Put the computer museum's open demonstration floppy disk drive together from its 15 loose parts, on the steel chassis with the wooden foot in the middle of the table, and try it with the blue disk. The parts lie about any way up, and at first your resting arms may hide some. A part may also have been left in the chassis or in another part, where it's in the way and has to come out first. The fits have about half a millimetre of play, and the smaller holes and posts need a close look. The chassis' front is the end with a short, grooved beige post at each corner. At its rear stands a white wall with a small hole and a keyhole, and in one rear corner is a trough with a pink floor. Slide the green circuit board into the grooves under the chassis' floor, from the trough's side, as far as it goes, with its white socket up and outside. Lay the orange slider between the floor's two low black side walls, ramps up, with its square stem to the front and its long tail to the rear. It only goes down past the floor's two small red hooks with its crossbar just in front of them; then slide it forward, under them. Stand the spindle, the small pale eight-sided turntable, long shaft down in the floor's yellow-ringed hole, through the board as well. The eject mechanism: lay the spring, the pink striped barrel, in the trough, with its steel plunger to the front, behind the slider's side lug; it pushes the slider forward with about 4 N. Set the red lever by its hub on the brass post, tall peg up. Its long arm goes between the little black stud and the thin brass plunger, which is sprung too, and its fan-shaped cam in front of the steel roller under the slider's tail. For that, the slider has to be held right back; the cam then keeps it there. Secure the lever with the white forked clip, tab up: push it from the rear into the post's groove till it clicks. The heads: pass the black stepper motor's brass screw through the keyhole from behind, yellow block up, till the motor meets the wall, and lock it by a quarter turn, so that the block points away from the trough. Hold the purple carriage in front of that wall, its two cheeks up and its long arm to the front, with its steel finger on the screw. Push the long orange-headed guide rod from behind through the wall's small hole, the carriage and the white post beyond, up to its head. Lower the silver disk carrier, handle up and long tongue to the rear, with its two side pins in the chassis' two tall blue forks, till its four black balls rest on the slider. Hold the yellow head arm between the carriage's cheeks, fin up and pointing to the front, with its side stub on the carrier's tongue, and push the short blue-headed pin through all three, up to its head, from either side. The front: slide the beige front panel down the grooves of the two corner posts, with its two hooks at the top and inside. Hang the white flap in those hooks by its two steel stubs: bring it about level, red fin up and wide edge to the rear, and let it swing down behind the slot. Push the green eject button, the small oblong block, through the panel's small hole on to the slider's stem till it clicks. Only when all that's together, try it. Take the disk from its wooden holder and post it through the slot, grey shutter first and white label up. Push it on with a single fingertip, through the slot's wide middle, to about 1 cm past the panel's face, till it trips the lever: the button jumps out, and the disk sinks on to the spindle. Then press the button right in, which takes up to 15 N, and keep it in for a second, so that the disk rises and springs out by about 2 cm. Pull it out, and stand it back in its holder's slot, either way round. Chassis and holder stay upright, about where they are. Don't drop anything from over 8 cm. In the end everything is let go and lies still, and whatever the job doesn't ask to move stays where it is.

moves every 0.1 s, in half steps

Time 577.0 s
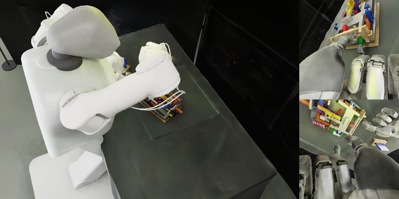C552 R518753478498599490413493451024e507659395 L491789485582525449470595499019e397719543

hold
L501500498
L503498497e511492504
L503498497e513490503
L503498497
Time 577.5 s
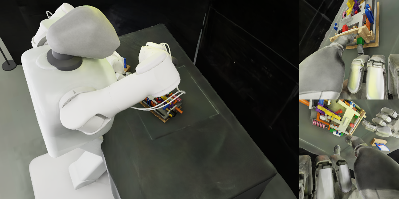C552 R518753478498599490413493451024e507659395 L492789485582526449469595499019e398719543

hold
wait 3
L500500500
hold
L498498500
hold
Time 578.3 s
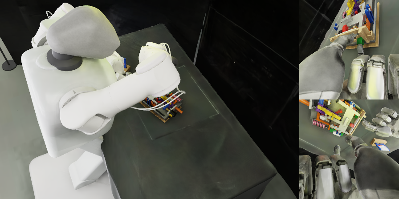C552 R518753478498599490413493451024e507659395 L492789485582526449470595499019e398718543

hold
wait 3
L492500508
L482498519
L487500513
L497502505
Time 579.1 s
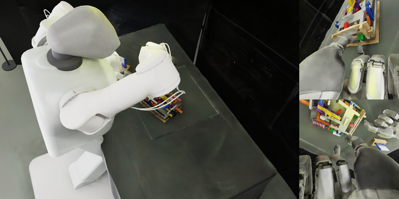C552 R518753478498599490413493451024e507659395 L490789487582525449470595499019e396716544

hold
hold
L488482511500502502500
L477464524
L476446538511508504500
L477430544518516506500
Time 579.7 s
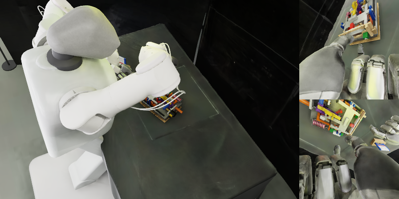C552 R518753478498599490413493451024e507659395 L485780492578530446468595505019e389708546

L475436553529528510500
L472448558540538511500
L478468554542540511500
L480488548542540513500
L485486549546544512500
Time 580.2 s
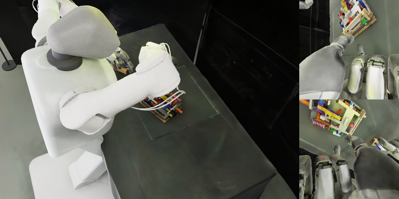C552 R518753478498599490413493451024e507659395 L479771502554555436467584544019e388691546

L478484563555552514500e577338486
L472482581561554517500e577330468
L470482585563554516500e571346453
L480484562552548512500
L479490544544544512500
